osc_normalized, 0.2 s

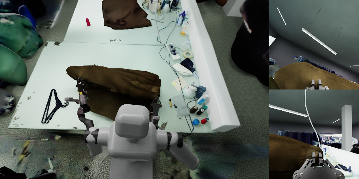R 326 -172 317, 89 -8 45, -10 -99 3, 9. L 463 450 333, 86 19 48, -6 -89 45, 11. Camera -149 -1 1288, 49 1 -87, 5 -100 2

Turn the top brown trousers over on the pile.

[-0.138, 0.035, -0.181, -0.005, 0.037, 0.055, 1.00, -0.230, 0.054, -0.172, 0.037, 0.013, 0.028, 1.00]
